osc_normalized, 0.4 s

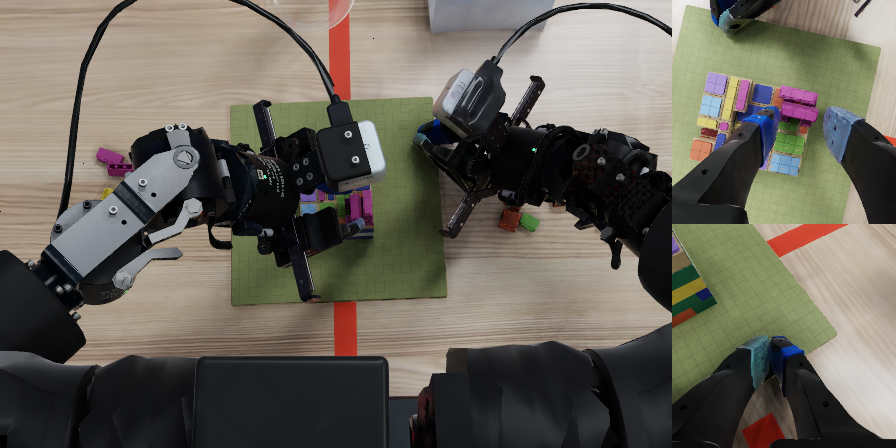R 320 -79 13, 43 69 -58, 84 -54 0, 0. L 236 -9 68, 13 -60 -79, -98 -22 1, 29. Camera -15 -2 849, 29 1 -96, -3 -100 -1

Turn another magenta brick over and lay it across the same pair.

[0.000, 0.000, 0.000, -0.006, 0.000, 0.000, 1.00, -0.003, -0.001, -0.007, 0.003, -0.003, 0.002, 0.67]
